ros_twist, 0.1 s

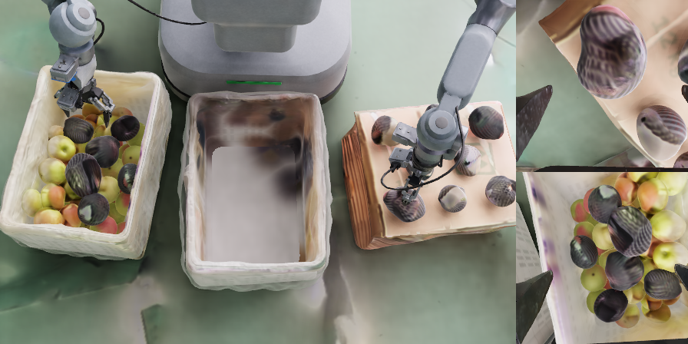R 270 -409 430, 36 -6 -93, -27 -96 -4, 101. L 389 414 317, 15 2 -99, -88 46 -12, 101. Camera 933 -4 1924, -34 1 -94, -2 100 2

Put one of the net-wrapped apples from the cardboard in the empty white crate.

right_twist: {linear: {x: 0.000, y: 0.000, z: 0.000}, angular: {x: 0.00, y: 0.00, z: 0.00}}
right_gripper: {position: 0.101}
left_twist: {linear: {x: 0.006, y: -0.005, z: -0.023}, angular: {x: 0.00, y: 0.00, z: 0.00}}
left_gripper: {position: 0.101}
